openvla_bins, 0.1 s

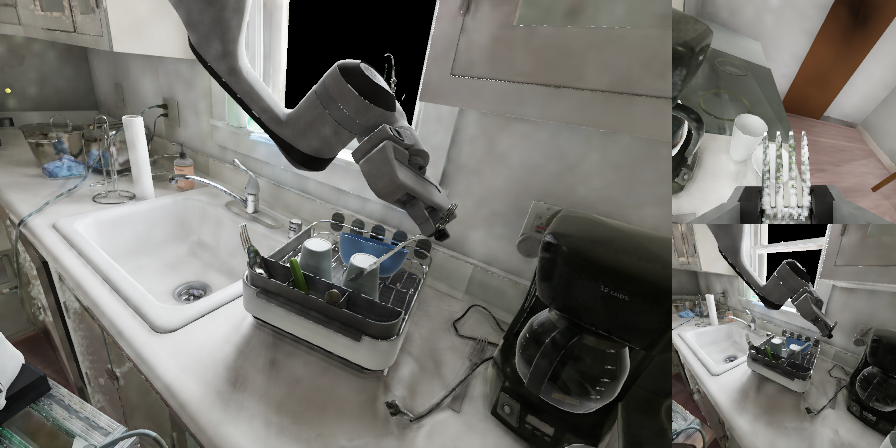R 134 9 447, 29 83 -48, -64 -20 -74, 26. Camera 496, 12 -90 -43

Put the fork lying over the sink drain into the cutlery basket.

125 140 135 130 131 126 77
